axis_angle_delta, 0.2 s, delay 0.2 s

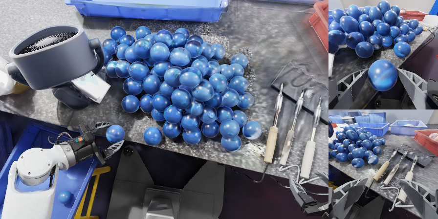R 251 -400 119, 74 34 -58, 39 -92 -4, 79. L 293 201 50, 57 -60 -56, -72 -69 1, 63. Camera 198 8 771, 28 6 -96, 17 -99 -1

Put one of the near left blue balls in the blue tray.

left position: -6.0 6.0 5.7; rotation: -0.62 -0.78 0.09 6.1; gripper: 5.2
